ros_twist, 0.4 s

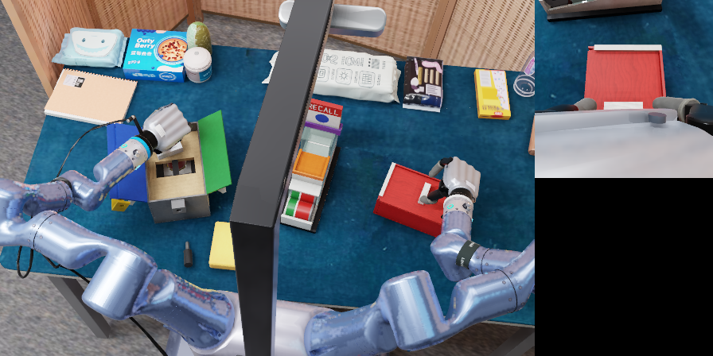R 427 -309 125, 18 61 -77, 96 -27 1, 55, tips -23 69 136, -29 142 136, -29 83 76, -47 87 73, -63 88 64. L 461 315 138, 19 20 -96, 73 -69 0, 70, tips 33 65 137, 38 153 134, 36 85 76, 53 87 71, 71 91 66. Camera -339 -48 1463, 48 7 -87, 15 -99 0

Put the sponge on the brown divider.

right_twist: {linear: {x: 0.000, y: 0.000, z: 0.000}, angular: {x: 0.00, y: 0.00, z: 0.00}}
right_gripper: {position: 0.061}
right_thumb: {thumb_x: 0.000, thumb_y: 0.000, thumb_z: 0.000}
right_index: {index_x: 0.000, index_y: 0.000, index_z: 0.000}
right_middle: {middle_x: 0.000, middle_y: 0.000, middle_z: 0.000}
right_ring: {ring_x: 0.000, ring_y: 0.000, ring_z: 0.000}
right_little: {little_x: 0.000, little_y: 0.000, little_z: 0.000}
left_twist: {linear: {x: -0.003, y: -0.004, z: 0.006}, angular: {x: 0.00, y: 0.00, z: -0.01}}
left_gripper: {position: 0.078}
left_thumb: {thumb_x: 0.000, thumb_y: 0.000, thumb_z: 0.000}
left_index: {index_x: 0.000, index_y: 0.000, index_z: 0.000}
left_middle: {middle_x: 0.000, middle_y: 0.000, middle_z: 0.000}
left_ring: {ring_x: 0.000, ring_y: 0.000, ring_z: 0.000}
left_little: {little_x: 0.000, little_y: 0.000, little_z: 0.000}
